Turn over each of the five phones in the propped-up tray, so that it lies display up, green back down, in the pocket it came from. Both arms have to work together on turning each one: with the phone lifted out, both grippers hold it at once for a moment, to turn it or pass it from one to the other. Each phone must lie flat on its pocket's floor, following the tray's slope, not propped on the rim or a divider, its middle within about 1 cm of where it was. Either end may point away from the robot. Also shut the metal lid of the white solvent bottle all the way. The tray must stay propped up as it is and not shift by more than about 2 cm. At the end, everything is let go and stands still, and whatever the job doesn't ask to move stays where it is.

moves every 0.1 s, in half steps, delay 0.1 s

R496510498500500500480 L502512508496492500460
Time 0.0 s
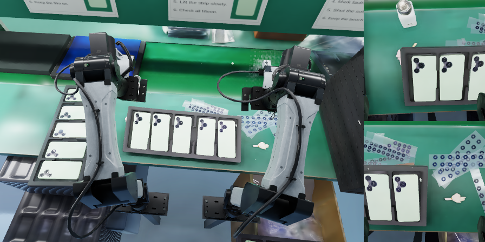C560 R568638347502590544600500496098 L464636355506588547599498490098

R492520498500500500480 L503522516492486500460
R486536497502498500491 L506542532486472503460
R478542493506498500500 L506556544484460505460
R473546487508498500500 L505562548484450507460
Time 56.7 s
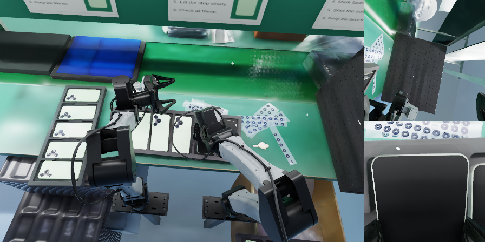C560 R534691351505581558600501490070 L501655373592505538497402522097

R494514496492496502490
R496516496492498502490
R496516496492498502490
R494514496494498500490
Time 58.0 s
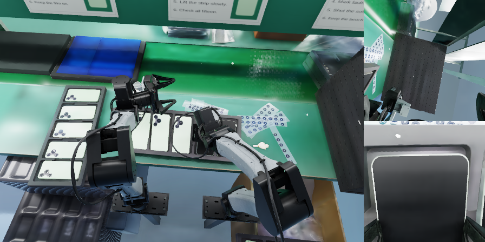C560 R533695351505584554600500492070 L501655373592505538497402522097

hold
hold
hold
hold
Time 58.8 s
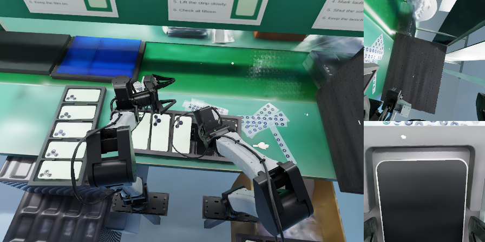C560 R533694351503584554600501493082 L501655373592505538497402522097

R502504496
R504504498
R504498498502502500500
R504494498
R502482498508500504500
R502472500512500505500
R502462500516500507500
R502464498514500507500
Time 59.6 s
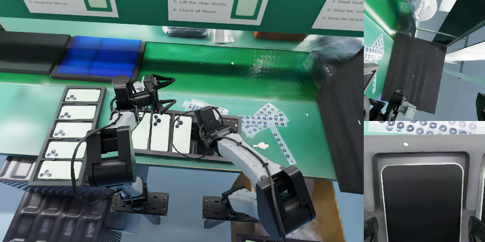C560 R533691352502582557600502493081 L501655373592505538497402522097

R494472492512504507507
R485480487511506509507
R461488476509504510500
R438490469507500512500
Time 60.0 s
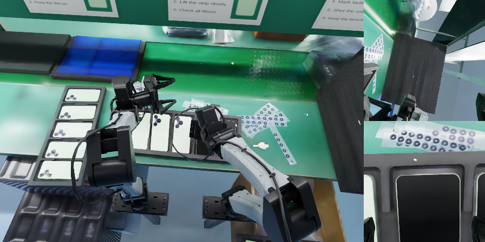C560 R531686352499578563600506493088 L501655373592505538497402522097

R448498473503502510500
R449500477501504510500
R447500481500504508500
R441500483500502508500
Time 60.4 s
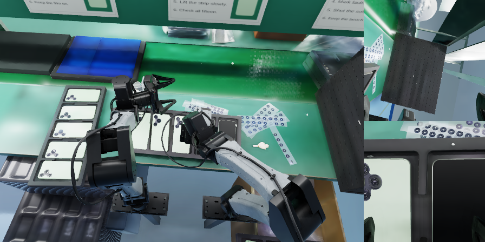C560 R521685347494577564599510497088 L501655373592505538497402522097

R464496492500506508500
R472500495500510506500
R474506497500514506500
R478506497500512504500
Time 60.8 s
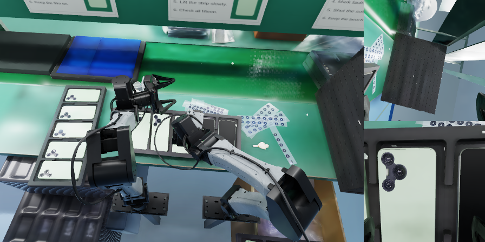C560 R514686345493577563599511498088 L501655373592505538497402522097

R486510503498510502500
R490508509498508500500
R490512509496506498500
R490512507496504496500
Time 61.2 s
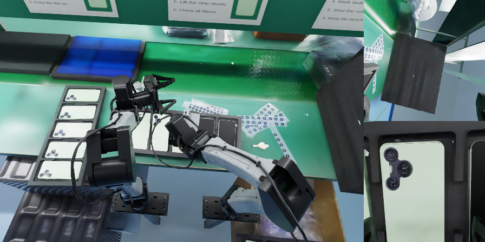C560 R511688345495579561599510494088 L501655373592505538497402522097

R490512507
R490512507498504498500
R488512507498504498500
R490504507
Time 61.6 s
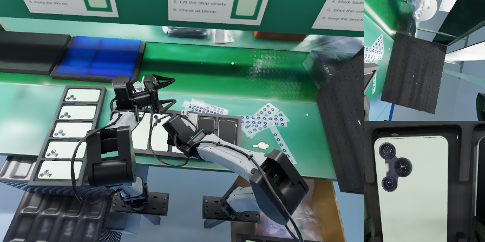C560 R511691346498581559600507493088 L501655373592505538497402522097

R492500502
R494496500
R494496500
R494496502
R494498502
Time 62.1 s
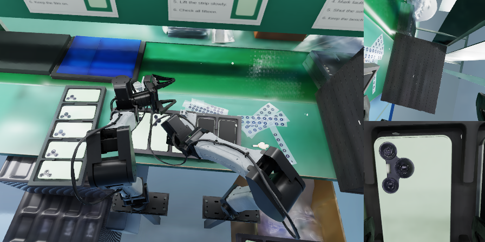C560 R510692347499581558600507493088 L501655373592505538497402522097

R496498500
hold
hold
hold
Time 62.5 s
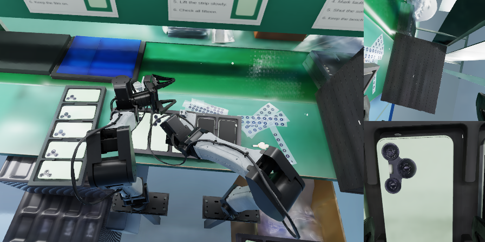C560 R510691347499581559599507492088 L501655373592505538497402522097

hold
R494508502498498498500
R488514503496496496500
R488516503496496494500
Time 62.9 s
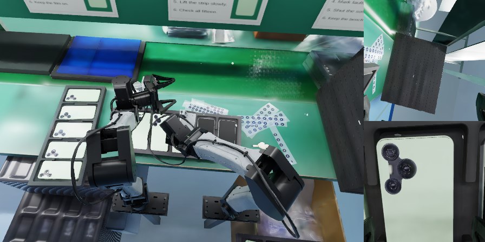C560 R509692347499581558599507492088 L501655373592505538497402522097

R492516500496498494500
R496514500496498496500
R498510500
R500510500496498496500
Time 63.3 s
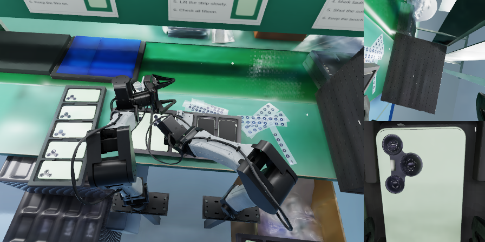C560 R508695347501583556600504493088 L501655373592505538497402522097

R500512500
R500512500
R500512498496498496500
R500510500
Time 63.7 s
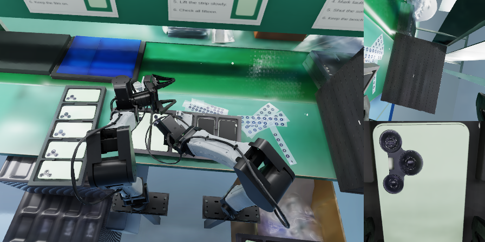C560 R508696347502583555600502493088 L501655373592505538497402522097

R500506500
hold
hold
hold
R500502498498498500472
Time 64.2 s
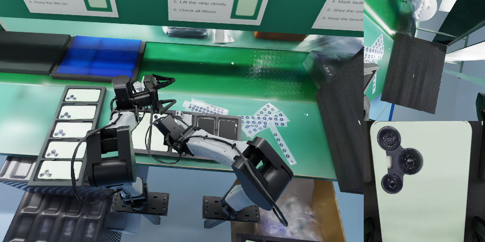C560 R508697347503584555600501493088 L501655373592505538497402522097

R500502500498500500472
R500502500500500500487
R500502500500500500491
R500502500500500500491
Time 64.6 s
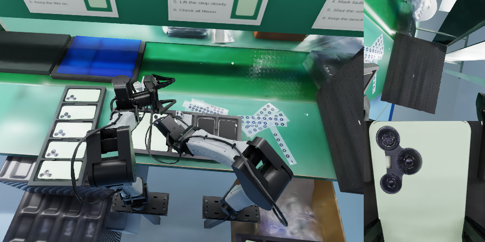C560 R508697347503584555600501493070 L501655373592505538497402522097

R500502500500500500491
R502500502
R506498504
R506494504502500502490
R506492502
R508486500504500504490
R508480500506500506490
R508468498510500507490
R510458497513500511490
R512448493517500513490
R511442489519498515490
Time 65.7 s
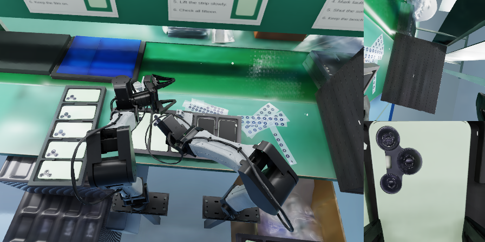C560 R507692347499582558600506494070 L501655373592505538497402522097

R511432489521498519490
R511424489523500521490
R510430493520502531490
R508440496514504537490
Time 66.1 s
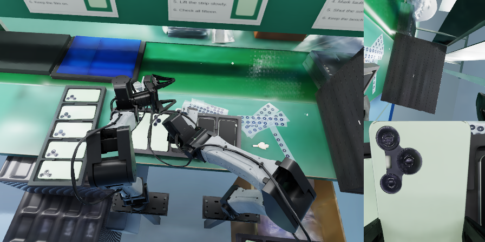C560 R508681347489574566598518495070 L501655373592505538497402522097

R506458494508504544490
R508468496503506548490
R508474496501506552490
R506474496499504554490
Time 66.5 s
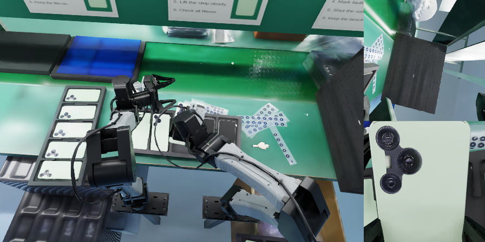C560 R508672347475566571592539496070 L501655373592505538497402522097

R504474496497502556490
R502472496497500556490
R500472496495496556490
R500472494495494556490
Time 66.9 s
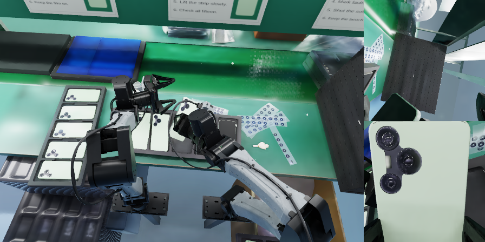C560 R509667349460555573578563495070 L501655373592505538497402522097

R498472496495490556490
R498472496493488556490
R498474498491484557490
R498474496489482557490
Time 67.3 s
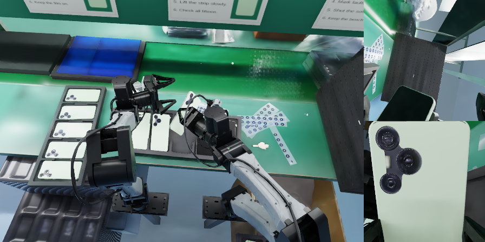C560 R511661352447542573558581495070 L501655373592505538497402522097

R496476498487476555490
R496482500483472553490
R498490502477468551490
R498494502475464549490
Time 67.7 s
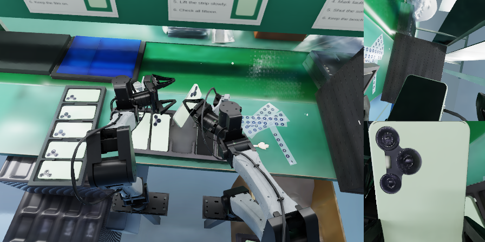C560 R513656357434528569535594496070 L501655373592505538497402522097

R500494502472460548490
R502490504474456545490
R500482502478456539490 L518504507498506500500
R498470500484460531490 L533506514498510500500
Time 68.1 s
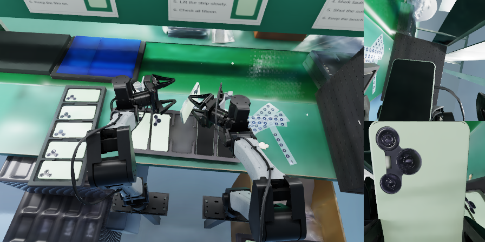C560 R516658362420520557514598486070 L501655373592505538497402522097

R498468494489464525490 L539506518500512500500
R500470492495472518490 L537500514502512500500
R502476492497476514490 L532494506502510500500
R502478494499480512490 L530492500502508500500
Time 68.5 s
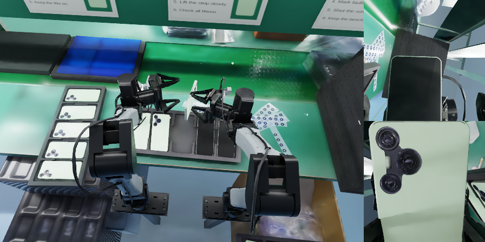C560 R516657364411514544505598480070 L505657376594506533498403523097

R504478498501484510490 L530492496502508500500
R506480498501486510490 L526492497502508500500
R506480498500486508490 L526494499502508500500
R506482498498488506490 L522494499502506500500
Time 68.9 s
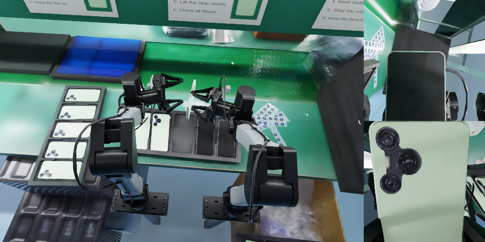C560 R516657364408510538502598479070 L508657375595506530499403523097

R506482498498488506490 L518494499
R508486500498488508490 L512492499
R506488498498490506490 L510494501
R506488496498492504490 L510494501
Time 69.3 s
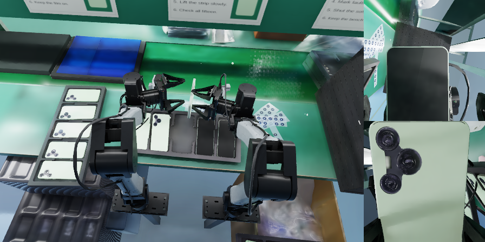C560 R517657365406509534501597477070 L509657375596505529499403522097

R504482494502494504490 L508494502
R504484494502494504490 L504496502
R504486496
R504488494
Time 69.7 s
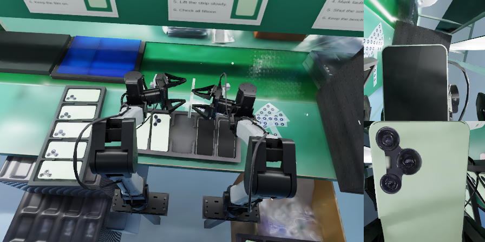C560 R517656365406508532500597477070 L510656374596505528499402522097

R504488496
R502490498
R502492500
R500494500
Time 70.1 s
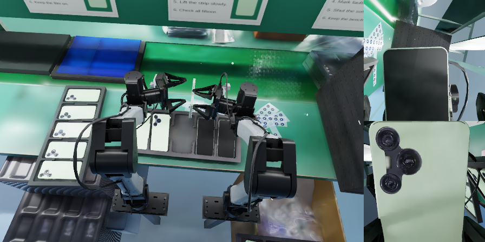C560 R517655365405507531499597476070 L510656375596505527499402522097

hold
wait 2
L512500493498508498500
L521502487498512498500
L525502481498516496500
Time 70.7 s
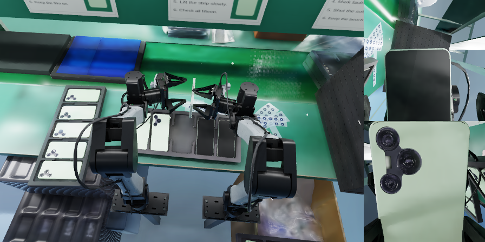C560 R517655365405506530499597477070 L511656375596505527499403522097

L519500481498516496500
L515502481496514498500
L515502481496512498500
L517498481500510498500
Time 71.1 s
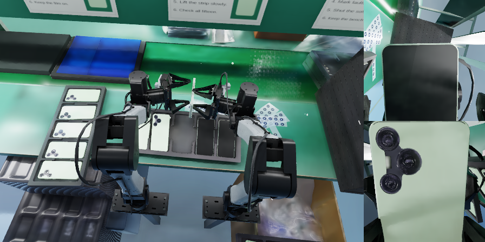C560 R517655365405506530499597477070 L515657373598504521499403523097

L517498481502510500500
L511504483498508500500
L507502486500506500500
L505498488502506500500
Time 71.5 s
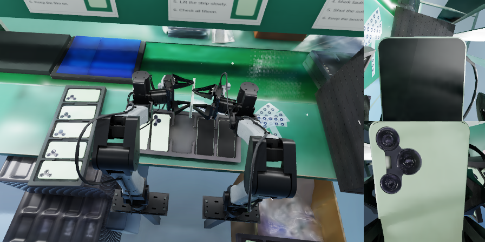C560 R517655365405506530499597477070 L517657372598504518500403524097

L505498488502506500500
L503498490502506500500
L501498490504504500500
L502498492504504500500
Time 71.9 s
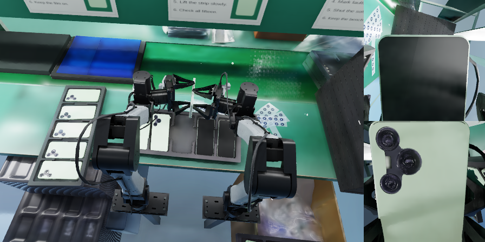C560 R517655365405506530499597477070 L518657371598505518500403525097

L501498490504504500500
L499498490504504500500
L500498492
L500498492
L500498494
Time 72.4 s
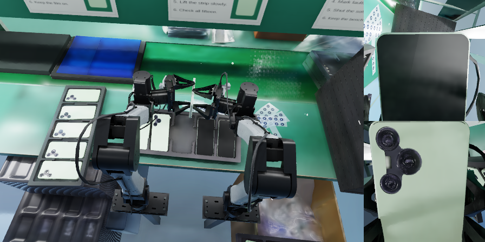C560 R517655365405506530499597477070 L518657371599504517500403524097

L500498496
hold
hold
L498500498500500500463
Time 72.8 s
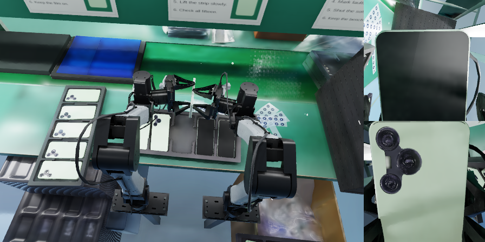C560 R517655365405506531499597477070 L518657371599504516500403523097

L500500498500500500463
L500500498500500500482
L500502498498500500490
L500502498498500500490
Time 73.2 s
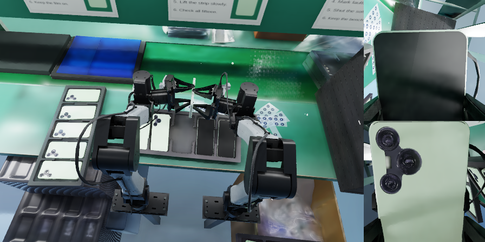C560 R517655365405506530499597476070 L518656371599504516500403523070

L500502498498500500490
hold
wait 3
R500500500502500498529
R500500500502500498529
